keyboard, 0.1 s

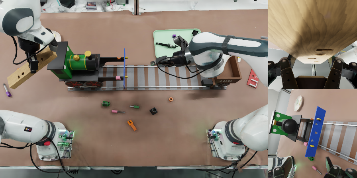R 107 747 418, -79 61 10, 61 75 27, 70. L -483 649 357, -38 86 -34, 51 -11 -85, 64. Camera 1039, -1 94 35, 100 1 0

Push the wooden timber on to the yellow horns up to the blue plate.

R> x1 L> d19 r9 w1 k1 e6 j1 x40
